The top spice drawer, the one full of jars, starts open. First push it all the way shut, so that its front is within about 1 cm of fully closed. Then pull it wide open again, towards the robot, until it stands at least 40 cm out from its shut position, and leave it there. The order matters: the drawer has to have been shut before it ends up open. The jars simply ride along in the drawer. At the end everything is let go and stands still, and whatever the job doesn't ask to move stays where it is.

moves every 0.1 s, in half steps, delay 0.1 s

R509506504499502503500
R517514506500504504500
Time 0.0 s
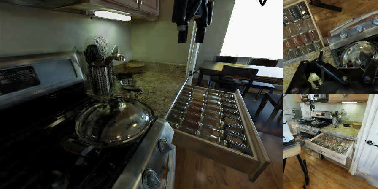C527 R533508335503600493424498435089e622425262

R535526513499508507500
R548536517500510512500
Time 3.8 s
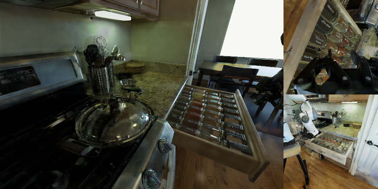C527 R633573369434575498425434498052e633436302

R577558540501514518500
R574558539502516520500
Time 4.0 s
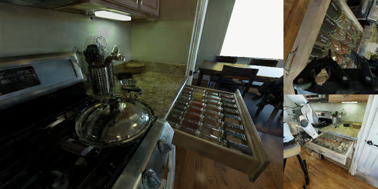C527 R639577371431573500427431501052e634440308

R574560539502516520500
R571562538502518520500
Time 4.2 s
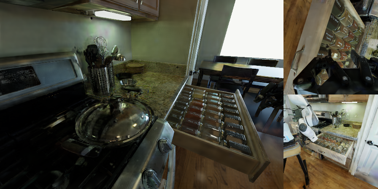C527 R645581373429570503430429505052e637444314

R569564537503518519500
R567564538503518519500
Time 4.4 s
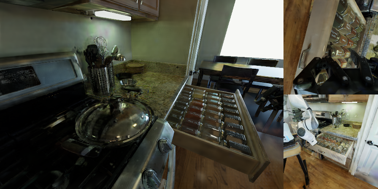C527 R650586374427568507433426509052e640450319

R564566538506520519500
R563566536506522519500
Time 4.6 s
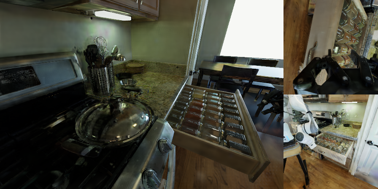C527 R656591376425565510436424512052e644455323

R562570534508524518500
R560572531508524518500
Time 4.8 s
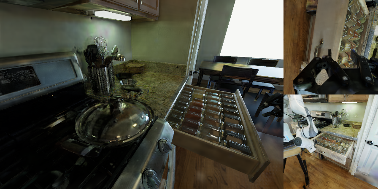C527 R660596378423562515440422516052e649460326

R552570528510524518500
R544564526511524517500
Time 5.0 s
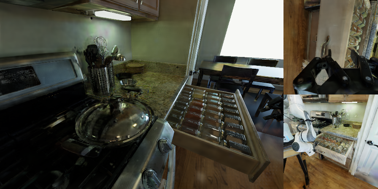C527 R665601379422560521443420519052e653466328

R536554524512520514500
R528542521510518510500
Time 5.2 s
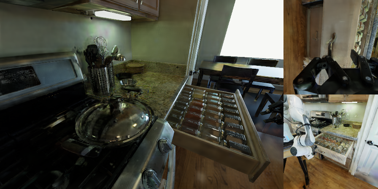C527 R668607379422557526447418521052e657471329

R521532521511516508500
R515524519511514508500
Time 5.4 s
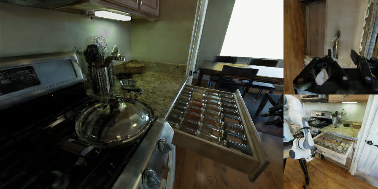C527 R670610380422555530450417523052e660475330

R512518518510512506500
R510514515510510506500
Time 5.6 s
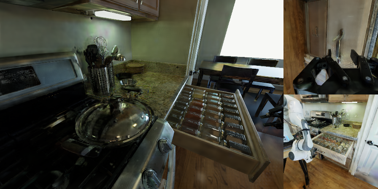C527 R671613380423554533451416523052e661477330

R510512515509510504500
R509512513509510504500
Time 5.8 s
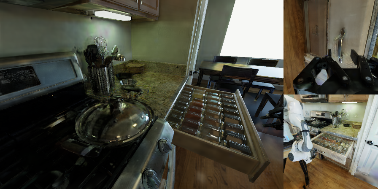C527 R672614380423553535452415524052e662478330

R509512513509510504500
R509512511509510504500
